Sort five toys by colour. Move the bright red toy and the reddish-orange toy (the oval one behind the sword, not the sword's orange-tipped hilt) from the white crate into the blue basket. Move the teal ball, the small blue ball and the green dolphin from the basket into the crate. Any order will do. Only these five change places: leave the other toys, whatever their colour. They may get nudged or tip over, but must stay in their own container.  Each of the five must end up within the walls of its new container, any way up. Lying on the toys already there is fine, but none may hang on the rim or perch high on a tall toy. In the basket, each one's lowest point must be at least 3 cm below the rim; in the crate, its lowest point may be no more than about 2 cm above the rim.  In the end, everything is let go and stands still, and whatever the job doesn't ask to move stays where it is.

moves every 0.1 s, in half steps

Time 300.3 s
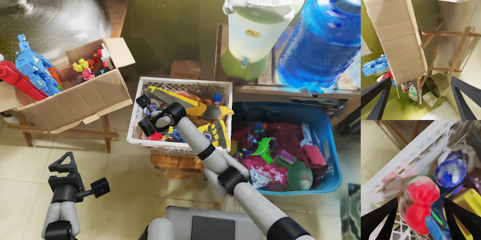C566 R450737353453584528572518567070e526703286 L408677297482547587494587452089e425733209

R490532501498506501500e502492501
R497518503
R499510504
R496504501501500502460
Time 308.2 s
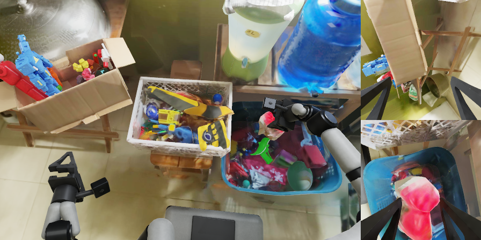C566 R571732350459589519530493595058e608671253 L408677297482547587494587452089e425733209

R527572471492496500490
R516554478494496500490
R514552479496496499490
R515560474494494500490
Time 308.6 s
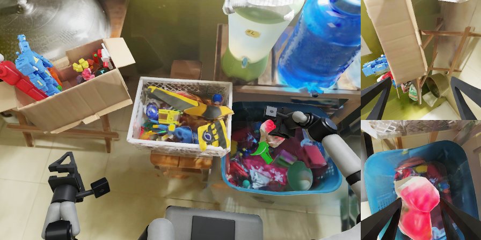C566 R573742346457589515527497596058e610675252 L408677297482547587494587452089e425733209

R520574471492494500490
R517562474492498500490
R520560475494498500490
R522562475494496500490
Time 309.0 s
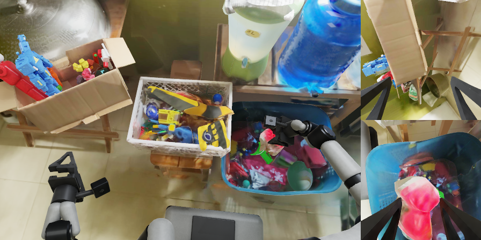C566 R575753341454589509523502597058e611679252 L408677297482547587494587452089e425733209

R525572472494496500490
R520558477493498498490
R518558476493496498490
R518564476494494500490
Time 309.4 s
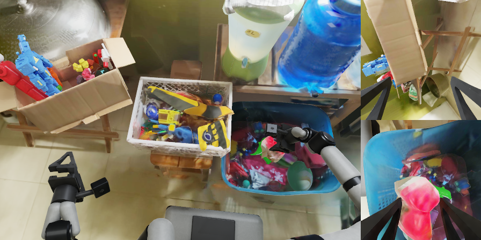C566 R578764336454589505520505598058e611684251 L408677297482547587494587452089e425733209

R518574469492494502490
R509558474492496502490
R507554475494494500490
R509560474498488499490
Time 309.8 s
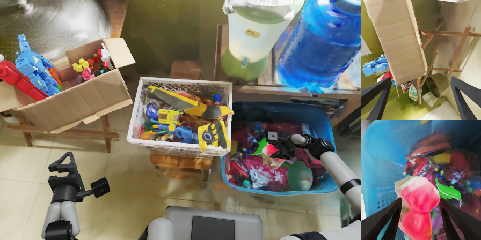C566 R580775332452588500516509598058e612689252 L408677297482547587494587452089e425733209

R514572469496488501490
R511556474496494501490
R510550476500488500490
R512554478506480500490
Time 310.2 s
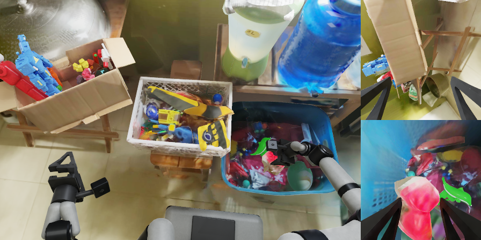C566 R582786327451587496507509599058e612694252 L408677297482547587494587452089e425733209

R518566471506480500490
R516578462506482498490
R510574470508480500490
R508566477509480502490
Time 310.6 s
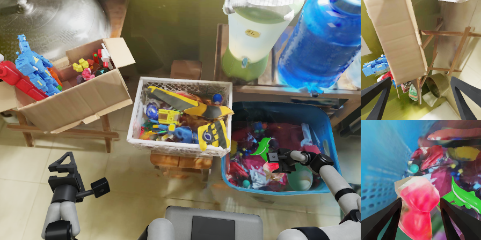C566 R585799320452587493492503600058e611702252 L408677297482547587494587452089e425733209

R507570483506486500490
R504576486504490499490
R498578486502492499490
R493550492e486544502
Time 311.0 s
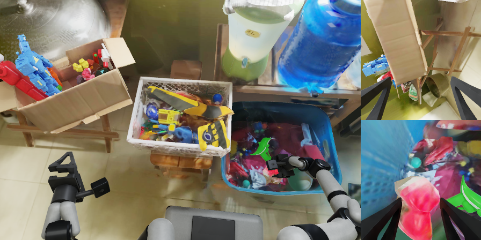C566 R587812318452588493486500599058e607711254 L408677297482547587494587452089e425733209

R494542495e486540502
R501546496
R499546496
R496540493
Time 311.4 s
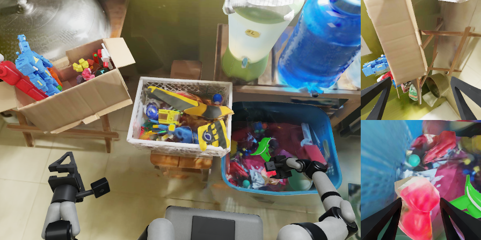C566 R587819318452588494486499599058e604718255 L408677297482547587494587452089e425733209

R496534493
R499526496
R499516496
R499514496
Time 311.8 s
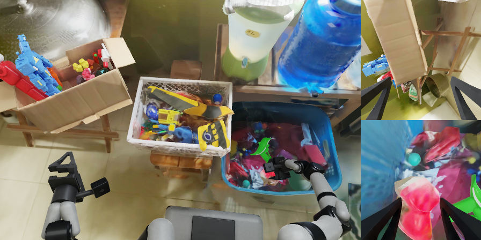C566 R586823318452588494486500599058e602721256 L408677297482547587494587452089e425733209

R499516496
R498522494
R496522495
R496518495
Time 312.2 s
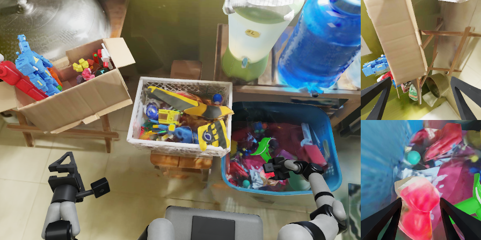C566 R587825318452588494486500599058e600723257 L408677297482547587494587452089e425733209

R496512495500498500514
R501508496500498500514
R501506496499498498513
R500508494
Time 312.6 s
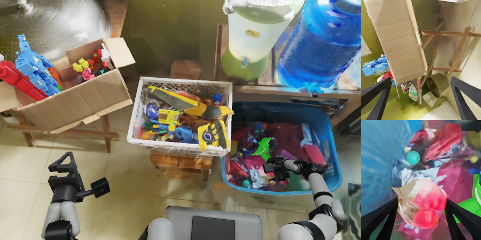C566 R587826319452587494485499599069e599723258 L408677297482547587494587452089e425733209

R503506495
R502506493
R499504496
R501506496
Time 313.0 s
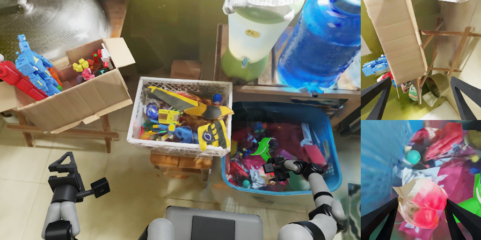C566 R587826318453588494485499599070e599724258 L408677297482547587494587452089e425733209

R499504496
R499504496
hold
hold
hold
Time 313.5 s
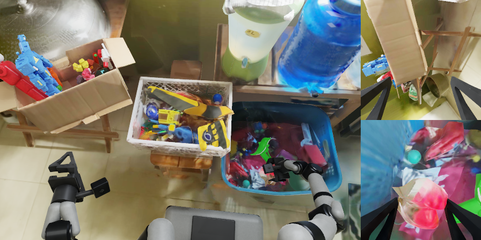C566 R587826318453588493485499599070e600723258 L408677297482547587494587452089e425733209

R504492499
R506480500
R516454506500502500500
R530434508
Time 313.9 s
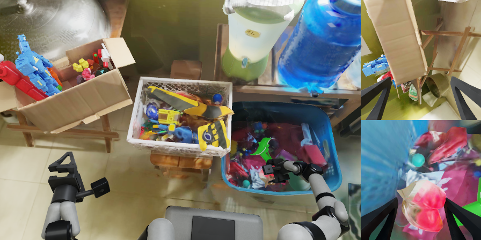C566 R586823316452587491484501599070e602721256 L408677297482547587494587452089e425733209

R534430523504512499500
R528440529505520496500
R510468534507528496500
R501486539509534495500
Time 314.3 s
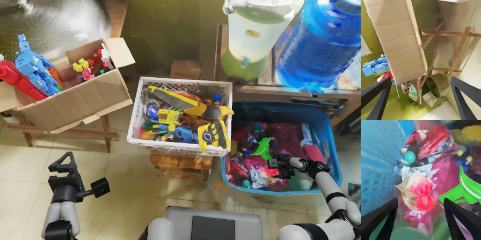C566 R590815321455589501499499600070e607713253 L408677297482547587494587452089e425733209

R496496541509538495500
R493496540508538498500
R494496544510540497500
R496498541509540495500
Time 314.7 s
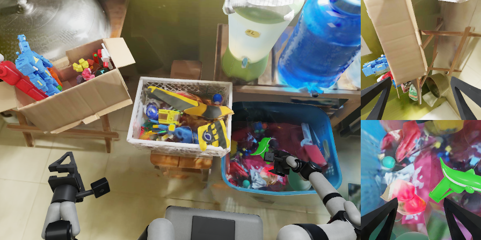C566 R589816328461590517527493596070e608713252 L408677297482547587494587452089e425733209

R495500537507538496500
R491498540508538498500
R487500540509538495500
R481502535511534495500
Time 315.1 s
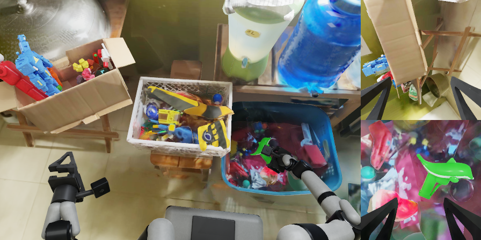C566 R590817335473591532551485585070e607714252 L408677297482547587494587452089e425733209

R484500522506520498500
R492504515506520494500
R499504519509526487500
R490502514506518492500
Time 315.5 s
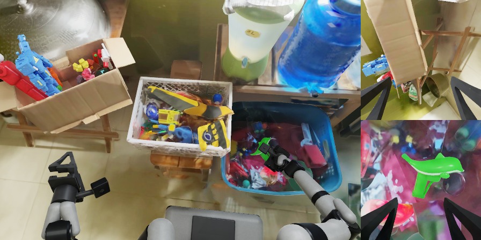C566 R590819338486591539562477575070e605717253 L408677297482547587494587452089e425733209

R483504512506516492493
R496504514510524484493
R491504511507518489495
R487504512508518493500
